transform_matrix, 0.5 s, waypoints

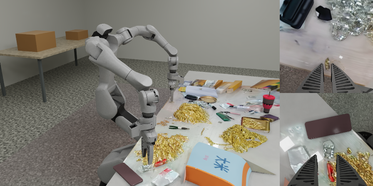R 211 -539 73, 0 0 -100, -68 73 0, 60. L 123 429 28, 0 0 -100, 25 -97 0, 24. Base. Camera 556 -1638 849, -31 89 -34, 94 33 0
right matrix: -0.730 -0.683 -0.004 0.211 -0.683 0.730 -0.003 -0.539 0.005 0.001 -1.000 0.073; gripper: 0.060
left matrix: 0.967 0.253 -0.001 0.123 0.253 -0.967 0.002 0.429 -0.001 -0.002 -1.000 0.028; gripper: 0.024
base: 0.000 0.000 0.000

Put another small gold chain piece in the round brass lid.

right matrix: -0.730 -0.683 -0.005 0.211 -0.683 0.730 -0.004 -0.539 0.007 0.001 -1.000 0.073
left matrix: 0.967 0.253 -0.003 0.124 0.253 -0.967 0.003 0.431 -0.002 -0.004 -1.000 0.017
